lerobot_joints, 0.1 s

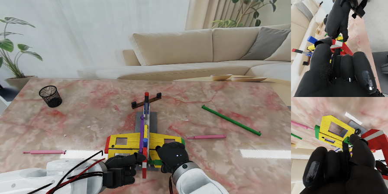R joints -111 -58 58 -127 -86 18 26, 313 -79 113, 3 49 -87, -99 10 2, 13, tips 6 -144 184, 13 -156 179, -26 -133 97, -14 -131 88, 7 -125 77. L joints 53 -34 -9 -132 -106 5 55, 290 -10 190, 34 -94 2, 2 -2 -100, 26, tips -43 131 192, -34 152 185, -41 124 94, -31 126 85, -12 122 85. Camera 96 -12 689, 68 -1 -73, 0 -100 1
{"right_j1.pos": -110.7, "right_j2.pos": -58.2, "right_j3.pos": 58.3, "right_j4.pos": -127.3, "right_j5.pos": -86.2, "right_j6.pos": 18.3, "right_j7.pos": 26.5, "right_grip.pos": 15, "right_thumb_x.pos": 6.3, "right_thumb_y.pos": -144.5, "right_thumb_z.pos": 184.5, "right_index_x.pos": 13.1, "right_index_y.pos": -155.7, "right_index_z.pos": 179.0, "right_middle_x.pos": -26.1, "right_middle_y.pos": -133.2, "right_middle_z.pos": 96.6, "right_ring_x.pos": -13.6, "right_ring_y.pos": -130.6, "right_ring_z.pos": 87.8, "right_little_x.pos": 7.3, "right_little_y.pos": -125.0, "right_little_z.pos": 76.9, "left_j1.pos": 52.7, "left_j2.pos": -33.9, "left_j3.pos": -8.7, "left_j4.pos": -132.2, "left_j5.pos": -105.7, "left_j6.pos": 5.3, "left_j7.pos": 54.6, "left_grip.pos": 29, "left_thumb_x.pos": -42.9, "left_thumb_y.pos": 131.2, "left_thumb_z.pos": 192.3, "left_index_x.pos": -34.3, "left_index_y.pos": 152.5, "left_index_z.pos": 184.8, "left_middle_x.pos": -40.7, "left_middle_y.pos": 123.7, "left_middle_z.pos": 93.6, "left_ring_x.pos": -30.6, "left_ring_y.pos": 125.7, "left_ring_z.pos": 85.2, "left_little_x.pos": -12.0, "left_little_y.pos": 122.4, "left_little_z.pos": 84.7}

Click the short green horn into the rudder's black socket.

{"right_j1.pos": -110.3, "right_j2.pos": -58.8, "right_j3.pos": 57.7, "right_j4.pos": -127.2, "right_j5.pos": -86.8, "right_j6.pos": 18.5, "right_j7.pos": 26.9, "right_grip.pos": 0, "right_thumb_x.pos": 6.1, "right_thumb_y.pos": -144.4, "right_thumb_z.pos": 184.6, "right_index_x.pos": 13.0, "right_index_y.pos": -155.9, "right_index_z.pos": 179.2, "right_middle_x.pos": -26.1, "right_middle_y.pos": -133.2, "right_middle_z.pos": 96.6, "right_ring_x.pos": -13.7, "right_ring_y.pos": -130.7, "right_ring_z.pos": 87.8, "right_little_x.pos": 7.3, "right_little_y.pos": -125.0, "right_little_z.pos": 76.9, "left_j1.pos": 52.7, "left_j2.pos": -33.9, "left_j3.pos": -8.7, "left_j4.pos": -132.2, "left_j5.pos": -105.7, "left_j6.pos": 5.3, "left_j7.pos": 54.6, "left_grip.pos": 14, "left_thumb_x.pos": -43.1, "left_thumb_y.pos": 131.6, "left_thumb_z.pos": 192.1, "left_index_x.pos": -34.5, "left_index_y.pos": 152.9, "left_index_z.pos": 184.9, "left_middle_x.pos": -40.7, "left_middle_y.pos": 123.7, "left_middle_z.pos": 93.6, "left_ring_x.pos": -30.7, "left_ring_y.pos": 125.8, "left_ring_z.pos": 85.1, "left_little_x.pos": -12.0, "left_little_y.pos": 122.5, "left_little_z.pos": 84.7}
